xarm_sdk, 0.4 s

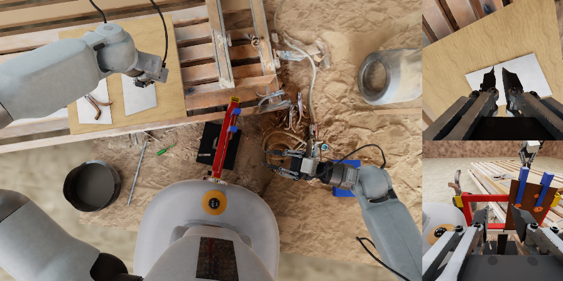R 292 -124 460, 11 97 -21, 99 -11 -1, 32. L 506 268 394, 10 -6 -99, -99 11 -11, 11. Camera 258 37 1233, 8 1 -100, 13 -99 0
right.set_servo_cartesian([291.6, -124.4, 460.2, -178.6, -77.9, 82.0])
right.set_gripper_position(296)
left.set_servo_cartesian([506.2, 268.0, 393.7, -174.0, -2.8, -96.5])
left.set_gripper_position(101)

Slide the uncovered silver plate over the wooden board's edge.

right.set_servo_cartesian([291.6, -124.3, 460.3, -178.7, -78.0, 82.2])
right.set_gripper_position(295)
left.set_servo_cartesian([550.7, 316.6, 381.5, -168.7, -0.6, -86.2])
left.set_gripper_position(51)
